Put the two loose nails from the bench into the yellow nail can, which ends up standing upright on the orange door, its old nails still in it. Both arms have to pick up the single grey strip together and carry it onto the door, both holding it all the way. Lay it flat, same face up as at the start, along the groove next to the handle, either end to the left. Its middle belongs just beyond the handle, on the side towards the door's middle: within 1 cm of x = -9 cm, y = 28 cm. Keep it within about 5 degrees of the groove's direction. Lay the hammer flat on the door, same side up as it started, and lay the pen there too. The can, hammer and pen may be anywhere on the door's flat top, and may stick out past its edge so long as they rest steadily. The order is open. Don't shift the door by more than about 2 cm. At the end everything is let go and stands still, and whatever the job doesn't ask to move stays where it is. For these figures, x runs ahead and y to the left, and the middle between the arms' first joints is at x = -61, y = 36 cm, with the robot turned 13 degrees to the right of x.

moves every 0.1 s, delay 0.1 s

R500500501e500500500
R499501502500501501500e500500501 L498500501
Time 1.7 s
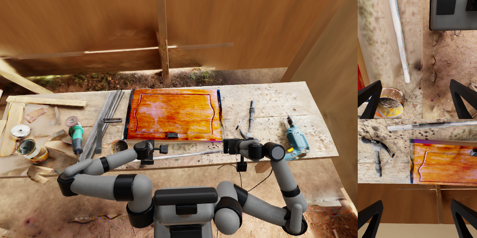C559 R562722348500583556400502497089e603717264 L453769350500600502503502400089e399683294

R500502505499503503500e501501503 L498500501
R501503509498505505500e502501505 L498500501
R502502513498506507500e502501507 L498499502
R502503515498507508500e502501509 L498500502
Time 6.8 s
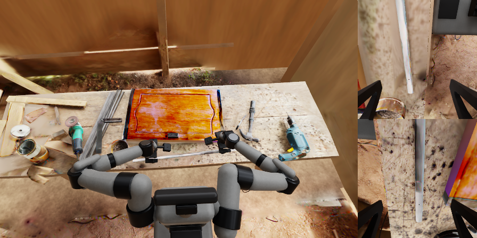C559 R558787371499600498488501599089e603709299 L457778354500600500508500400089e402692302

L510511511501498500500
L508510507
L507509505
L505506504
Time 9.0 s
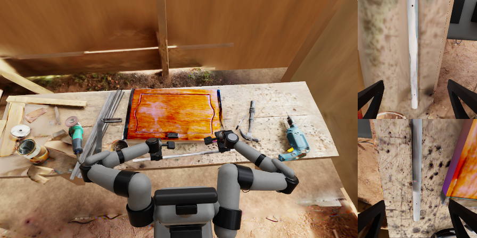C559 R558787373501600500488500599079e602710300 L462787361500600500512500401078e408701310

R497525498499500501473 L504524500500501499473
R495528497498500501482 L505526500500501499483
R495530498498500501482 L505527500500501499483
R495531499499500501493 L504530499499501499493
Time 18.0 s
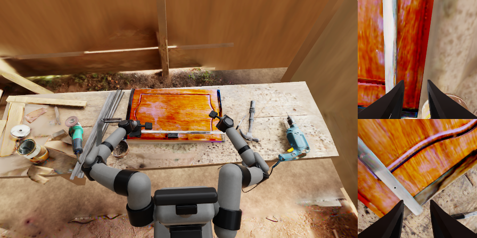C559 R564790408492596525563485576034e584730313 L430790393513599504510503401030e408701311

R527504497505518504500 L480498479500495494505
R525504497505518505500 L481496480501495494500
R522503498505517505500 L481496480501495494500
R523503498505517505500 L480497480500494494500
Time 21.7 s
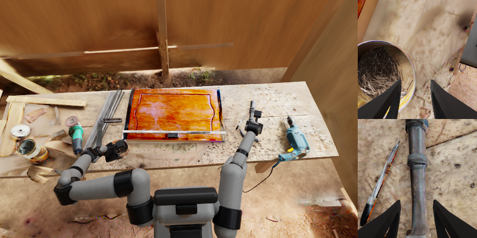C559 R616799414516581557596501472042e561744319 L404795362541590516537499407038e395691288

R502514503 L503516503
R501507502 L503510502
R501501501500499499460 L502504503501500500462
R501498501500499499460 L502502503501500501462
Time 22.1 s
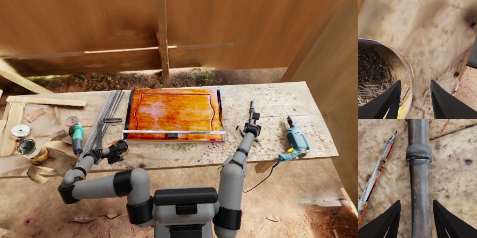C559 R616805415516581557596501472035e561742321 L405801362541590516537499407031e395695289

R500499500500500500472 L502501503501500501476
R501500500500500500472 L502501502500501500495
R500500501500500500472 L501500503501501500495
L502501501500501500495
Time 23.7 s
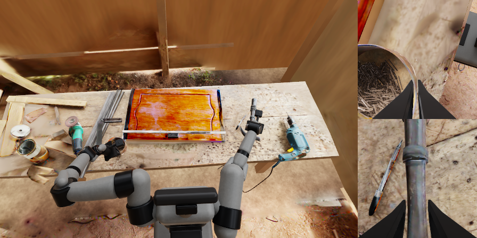C559 R615794412515582556596502472029e561746318 L405788361542590516536500407005e395686285

R503492504 L499496501
R502493503 L499497502
R501495503
R501497502
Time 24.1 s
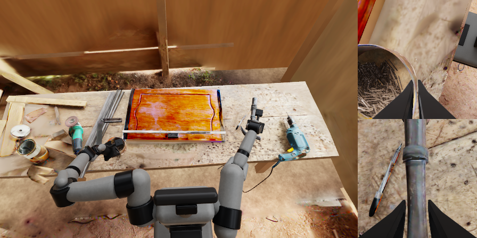C559 R616792413515581556596501472029e561745318 L404787361542590515536500407005e395685285

hold
hold
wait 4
R496500501 L507497503
R492499502500499500490 L513495506
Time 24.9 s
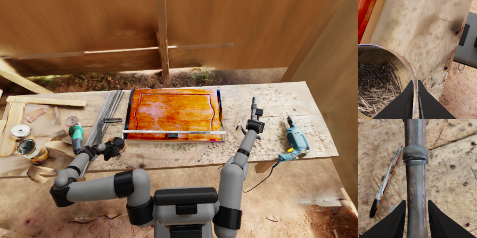C559 R616791413516581556596501472029e561745318 L404787362541590516536500407005e395685285

R485499505500498500490 L526490511501502500495
R481500506500497500490 L532489513
R482502504 L533490514501503499495
R479502505500498501490 L532492516501503499495
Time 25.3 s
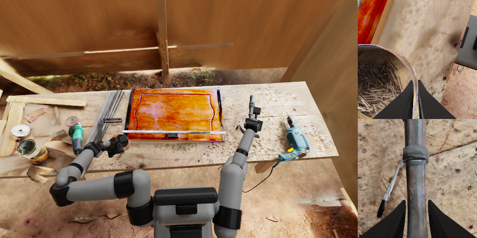C559 R612790415515580558597500475029e560746318 L412783365541590515535499406005e395684286

R476501506500498501490 L533494516500503500495
R473500507500497501490 L538493517501504500495
R473500508499497501490 L541495518501504499495
R473502507499497501490 L538498517501503499495
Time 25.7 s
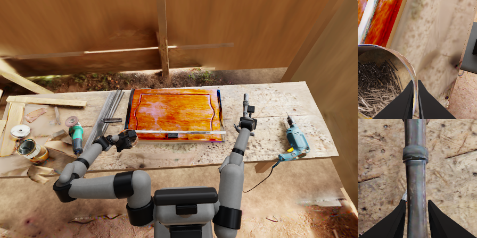C559 R603789418512580558598500480029e558747318 L424780372542590514533499406005e396686290

R474501507500497500490 L537500517501503500495
R484499505 L526500511501503500495
R483501505500499501490 L526499513501503500495
R479503505499498500490 L529500515501503501495
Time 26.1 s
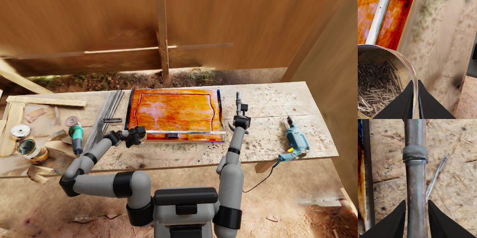C559 R594789421508580559599501484029e555748318 L436780377543590512531499405005e398691296

R474502507499497500490 L538499518501504500495
R480501506 L529499511501503499495
R481500505500499501490 L526499512
R479500507500498500490 L526501514501502501495
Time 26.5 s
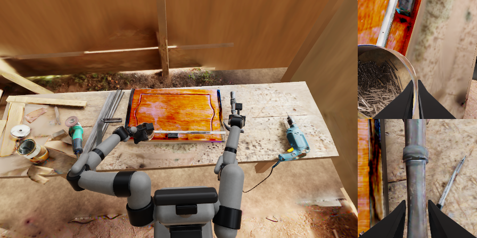C559 R586790423506581559599501488029e552748319 L447779383543589511528499404005e401695302

R475499509 L537500518501503500495
R480499507500498501490 L530498512501503499495
R479499507500498501490 L528498512501503499495
R478500508500497501490 L526500515
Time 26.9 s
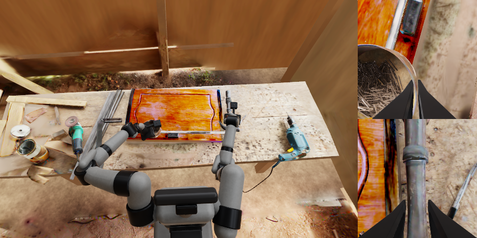C559 R579789425505581559600501491029e549748320 L457779388544589510526499403005e405699308

R474502509500497501490 L536500518501503500495
R478501507 L530498510501504499495
R480499507500498500490 L529498511501503499495
R479500508500498500490 L527500514501502501495
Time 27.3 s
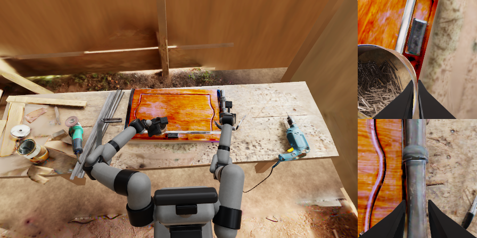C559 R571790427502581559600501495029e547747321 L466780393544589510524499403005e410703314

R474500510500497500490 L537500518501503500495
R479500508 L531498510501504499495
R480500508501498501490 L529500510501503500495
R480502508501498500490 L527504514
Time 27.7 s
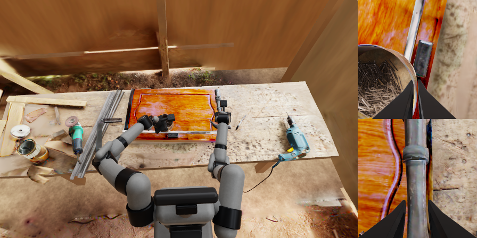C559 R564791430500581558600501499029e544746322 L476780399544589509521499402005e417707320

R475504509500497500490 L537505516501503500495
R473504509500497501490 L543506514501505499495
R479503508501498501490 L541509515501504499495
R485503507 L536511514501503499495
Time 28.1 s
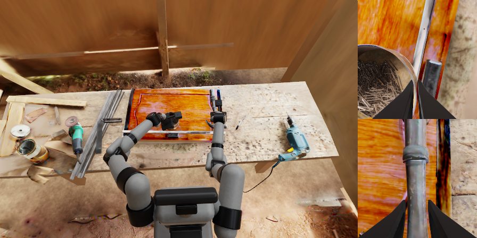C559 R557793432498581558600501502029e541745324 L487783405542590508520499402005e426710326

R489503504 L527507508501503499495
R490504503500499501490 L522509504500503499495
R493503503 L518512504
R494504502 L517513505
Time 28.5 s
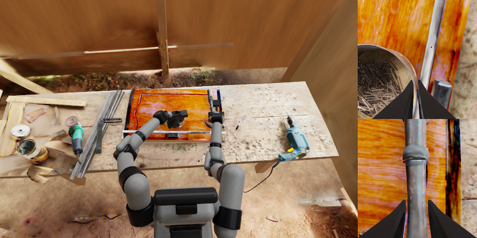C559 R554795433497581558600501504029e540744324 L494786410543590507519499402005e435713331

R495504502 L517511503
R494502502 L516508501501503499495
R495501502 L512507499
R496500502 L508508499
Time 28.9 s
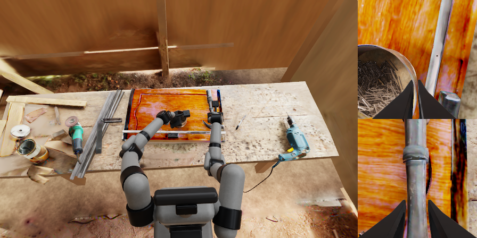C559 R553797433497581558600500505029e540744325 L498790411543590507518499402005e441714332

R496501501 L505508500
R497501501 L505507499
R497501501 L507506499
R497501501 L506505500
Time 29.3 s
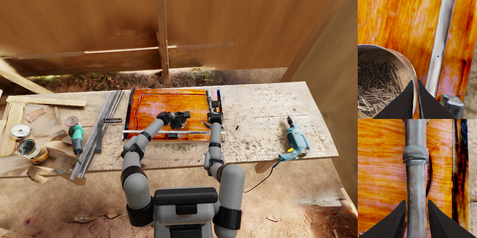C559 R553798433497581558600500505029e540744325 L498793411543590507518499402005e442716332

R497501501 L507504500
R496502501 L505505499
R496501500500500501515 L505504499501501500523
R496501500500500501515 L505503499501501500523
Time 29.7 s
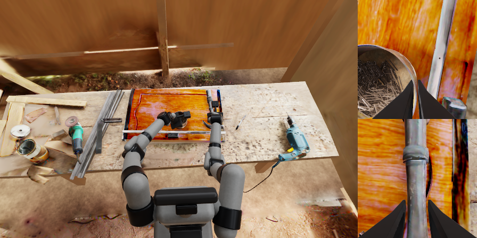C559 R553798434497581559600500505029e540744325 L499793412543590507518499402007e443716332

R497501499500500501514 L504502499501501500518
R497506496 L503503499
R496510494497501501500 L503503499
R496508496 L503503499
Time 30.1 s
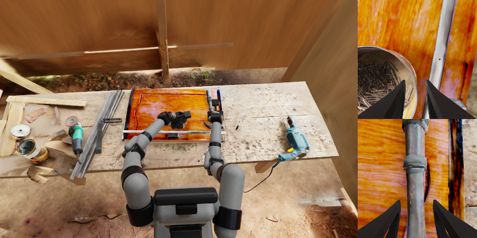C559 R553795436497579561600500505042e540743325 L499793412543590507517500401026e443716333

R497505497 L502502499
R500503497
R500502498
R500503498
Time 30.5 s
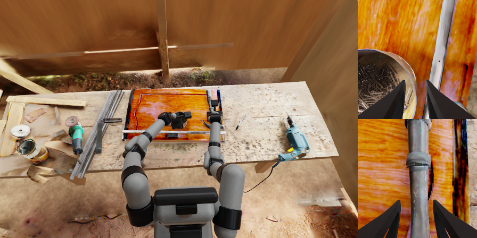C559 R552796435497580560600500505042e539743325 L500793412544590508517500401026e443716332

hold
hold
R500494500 L499494500
R500487500 L499487500
R507475499502502500500 L490479499
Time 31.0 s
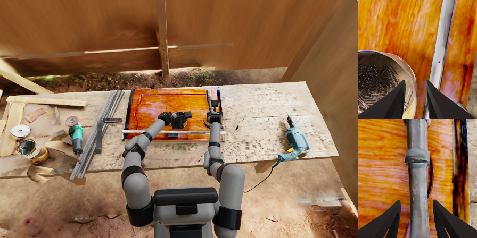C559 R552796434497581559600500504042e539744325 L501792412544589508516501401026e442716332

R512469497502504499500 L477476498
R520475493503508499500 L464480499
R526484490503510499500 L458487496
R526492488502510499500 L462494494
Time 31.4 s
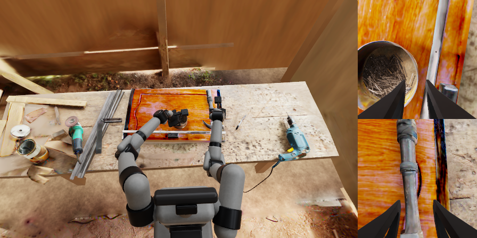C559 R557785433502578562600500496042e539745324 L494784411544589509516502401026e435713330

R526495488502511499496 L463495494
R526495490503512499500 L464493494
R528496489503512499500 L463492494
R528499489503511499500 L460493495
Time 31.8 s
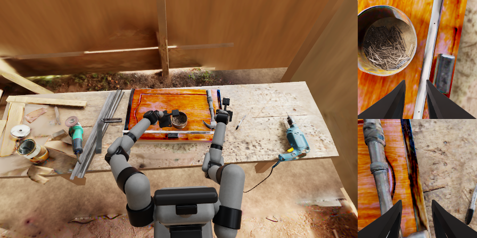C559 R569783429514577563598499480038e537747322 L480783409543590509517501401026e426710326

R529500489503511499500 L461493494
R528501489503511499500 L463492495
R526505490503512499500 L462492495
R525509491504512499500 L462492494
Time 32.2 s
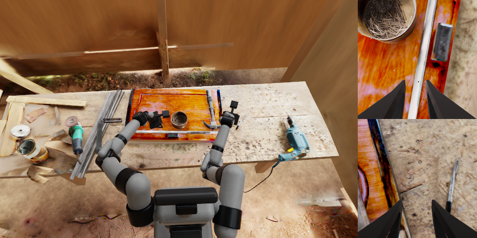C559 R581783425525574563593498465038e534748321 L466781407543590508517501401026e418707321

R523511492504511499500 L463493494
R511508495502506500500 L477495496
R508508497501505501494 L482496496
R510509497502506500494 L483495496
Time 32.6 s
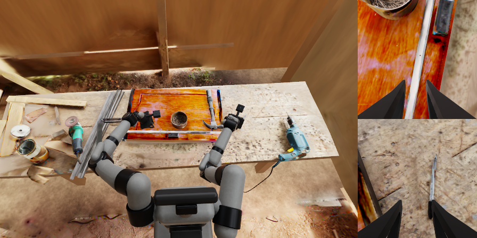C559 R590786421535571561588498452037e532747321 L454778405542590509517502401026e413704317

R511511496502506500500 L480495496
R508507498502505500500 L481496496
R506506499502504500500 L486498495
R505501501502503500500 L490498496
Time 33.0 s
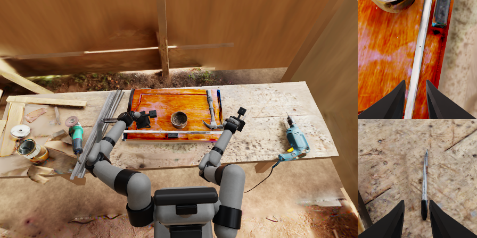C559 R594791419540570559584498446032e531747321 L448777405543590509516502401026e411702316

R504500501 L491498497
R504500501502502500500 L492499497
R504501501 L492499497
R504501500501502500500 L492499496
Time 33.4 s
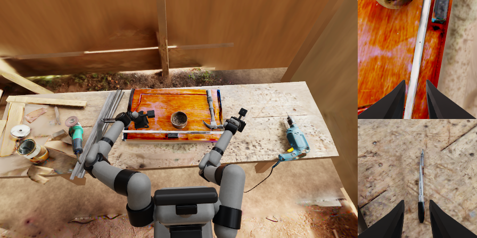C559 R595792419541570559582499443032e531746322 L446776404543590509516502401026e410702315

R503501501e495494505 L492499497
R504500501502502499500e494493506 L492499497
R500499504 L494499497
R498498504 L496499497
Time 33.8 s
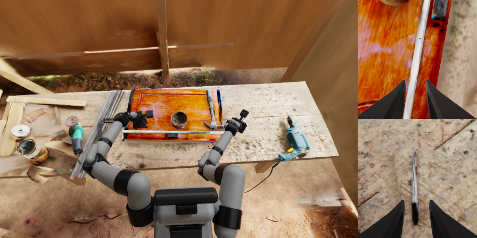C559 R597794418544569558580499441032e530745323 L444776404543590509516502401026e409701314

R500497503 L498499497
R501497502 L499499498
R501497502 L498499498
R501497502 L498499499
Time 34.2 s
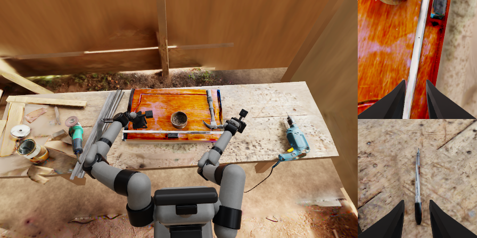C559 R597794418543569558581499441032e530745323 L443776403543590508516502401026e409701314

R500497502
hold
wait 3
R502506501
R503513502
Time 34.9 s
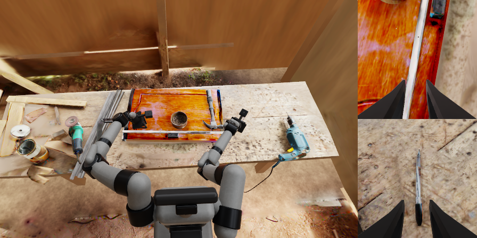C559 R597793419543568559581500441032e530745323 L443776403543590508516501401026e409701314

R504523501
R508528501
R509524499
R507517499
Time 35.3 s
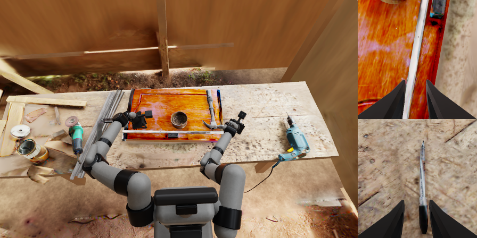C559 R596803420542569559581501442032e533744324 L443776403543590508516501401026e409701314

R505507499
R505501499
R503501498499500500468e499496503
R504500498499500500468e499496503
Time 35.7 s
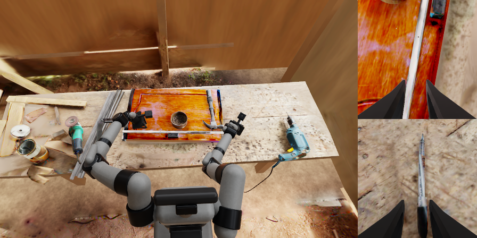C559 R597806420542569559581501441025e535743325 L443776403543590508516501401026e409701314

R502499500500500500482
R498500502500499500488
R498500502500499500488
R499501500500500500488
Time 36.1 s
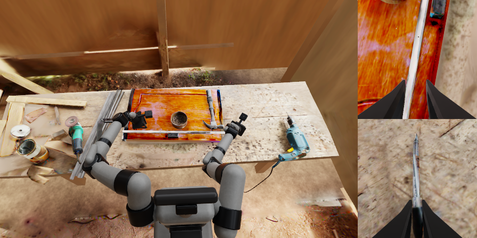C559 R599806420543569558581500441013e535743325 L443776403543590508516501401026e409701314

R500494499
R499487498
R497476496
R495469495
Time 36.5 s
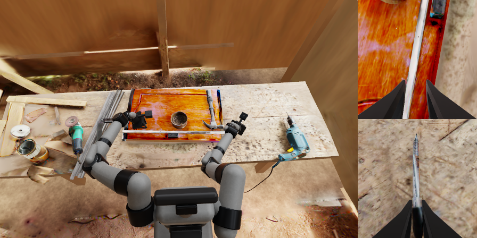C559 R599802420543568559581500441013e533743325 L443776403543590508516501401026e409701314

R494475495
R495485495
R498496496
R497503497
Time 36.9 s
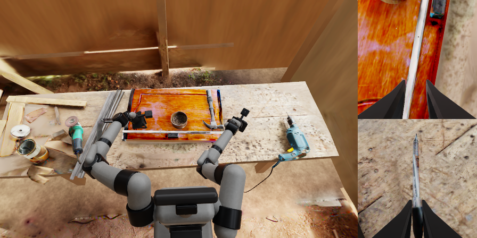C559 R598792419543568560581501441013e528743324 L443776403543590508516501401026e409701314

R499502498
R499502498
hold
hold
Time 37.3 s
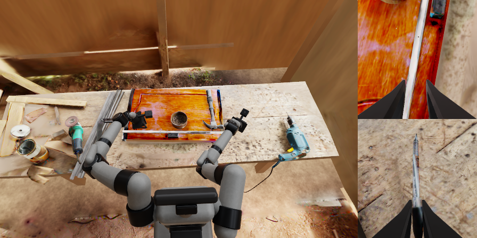C559 R597792419543568559581501441013e528743324 L443776403543590508516501401026e409701314

hold
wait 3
R494496500500498500490
R488492501500496500490
R475483502500493500490
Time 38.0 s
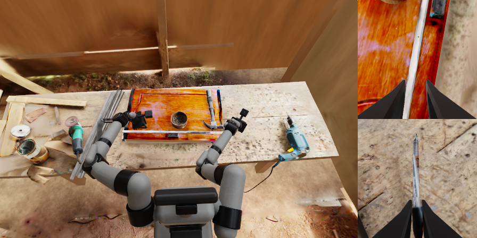C559 R596791419542568560582500443013e527744323 L443776403543590508516501401026e409701314

R465477502499491500490
R462479502500490500490
R466486500500491501490e498516484
R471493496499493501490e504516484
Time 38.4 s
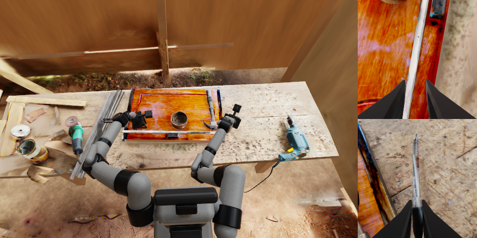C559 R581781420533568566589501455013e521747319 L443776403543590508516501401026e409701314

R473496497499493499490
R472498498499493498490
R468500500499492499490
R468501500499492500490
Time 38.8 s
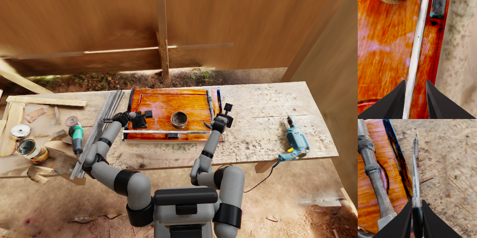C559 R567778420525568569594501465013e521751314 L443776403543590508516501401026e409701314

R468502500499493499490
R466503500499492499490
R482503499500496500490e505506492
R484505499500496499490e506506493
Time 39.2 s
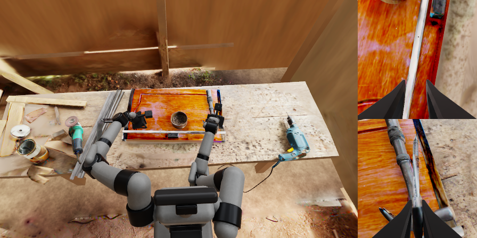C559 R552778421516568571597502477013e519754310 L443776403543590508516501401026e409701314

R477506499499494498490
R466507501499492499490
R469512501500492500490
R471518500500492499490
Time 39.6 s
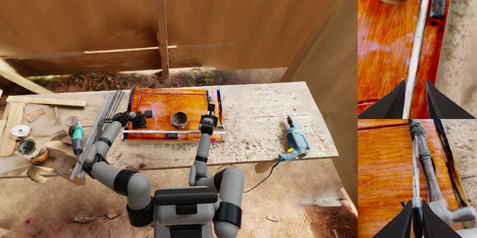C559 R541779421510568573599502485013e520755307 L443776403543590508516501401026e409701314

R472523499499492499490
R475524500499492499490
R479522501500493499490
R481521501500494500490
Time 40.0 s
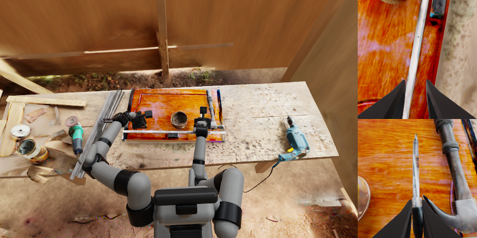C559 R531787421503568573600500496013e520757304 L443776403543590508516501401026e409701314

R485517500499496500490
R491510500
R494508501500498500490
R495509501
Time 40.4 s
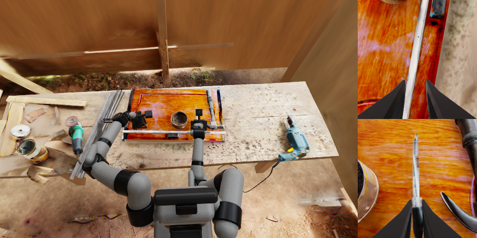C559 R525792420499569572600500501013e520757303 L443776403543590508516501401026e409701314

R495511500500498500490
R497510500
R498508500
R498507500
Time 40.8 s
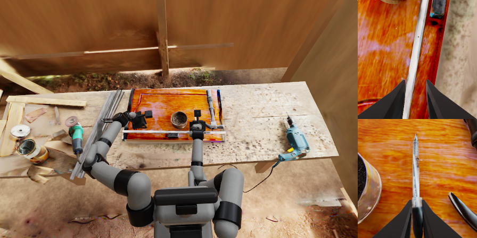C559 R523795421498569573600500503013e520757303 L443776403543590508516501401026e409701314

R498507500500499500490
R499505500
R501504500
R501506500
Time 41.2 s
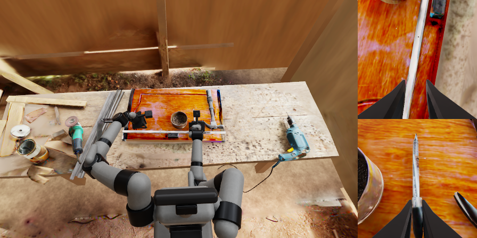C559 R522796421497569573600500504013e520758303 L443776403543590508516501401026e409701314

R501506499
R502505499500500500514
R503503499500501500514
R503502500500501500512
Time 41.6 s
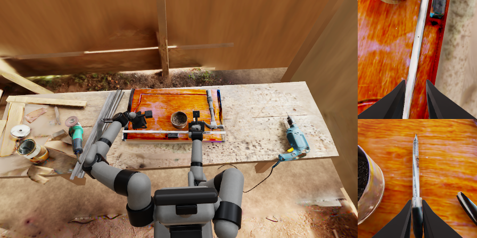C559 R521797421496568573600500505019e520758303 L443776403543590508516501401026e409701314

R503503499
R503503499
R501502500
hold
